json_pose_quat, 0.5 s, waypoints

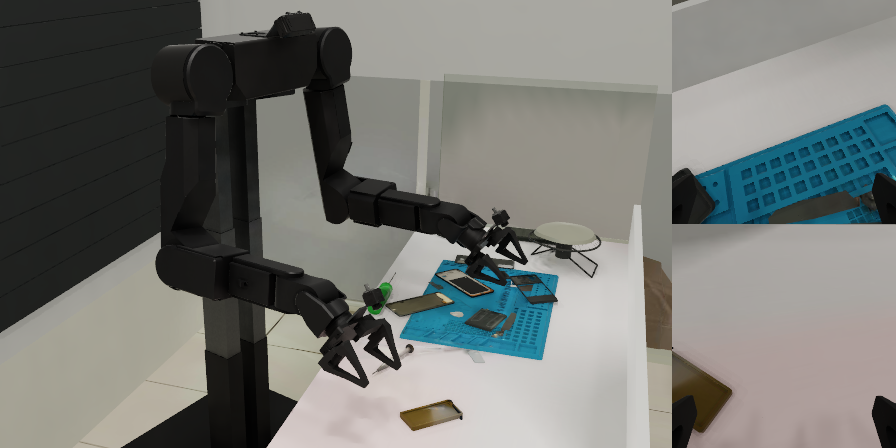R 607 -275 123, 84 -8 -53, 0 -99 15, 99. L 609 254 124, 85 6 -52, -2 -99 -15, 99. Base. Camera 1217 -1219 797, -56 75 -34, 80 60 0
{"right": {"position": [0.607, -0.275, 0.123], "rotation": [0.066, 0.874, 0.039, 0.481], "gripper": 0.099}, "left": {"position": [0.609, 0.254, 0.124], "rotation": [0.061, -0.870, 0.046, -0.487], "gripper": 0.099}, "base": [0.000, 0.000, 0.000]}

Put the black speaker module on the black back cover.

{"right": {"rotation": [0.066, 0.873, 0.038, 0.481]}, "left": {"position": [0.499, 0.278, 0.081], "rotation": [0.015, -0.955, 0.166, -0.246], "gripper": 0.035}}
